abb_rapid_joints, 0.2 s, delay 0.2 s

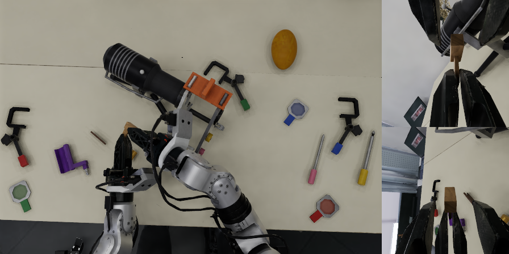R joints -41 8 22 -5 94 31 -54, 306 127 149, 54 73 -42, 8 -54 -84, 35. L joints 8 26 -21 -32 40 24 17, 294 160 131, 100 2 9, 8 -54 -84, 4. Camera 144 13 840, 25 1 -97, 3 -100 0
T_ROB_R: MoveAbsJ [-40.8,7.8,21.8,-4.5,94.1,31.3,-53.5], vmax, fine, tool0;
T_ROB_R: g_MoveTo 34.5;
T_ROB_L: MoveAbsJ [8.3,26.4,-20.6,-32.1,39.8,24.4,16.6], vmax, fine, tool0;
T_ROB_L: g_MoveTo 3.5;

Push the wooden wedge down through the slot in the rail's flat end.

T_ROB_R: MoveAbsJ [-42.1,9.8,21.2,-0.6,91.2,31.7,-50.6], vmax, fine, tool0;
T_ROB_R: g_MoveTo 34.0;
T_ROB_L: MoveAbsJ [8.3,26.4,-20.5,-32.1,39.8,24.4,16.6], vmax, fine, tool0;
T_ROB_L: g_MoveTo 0.0;
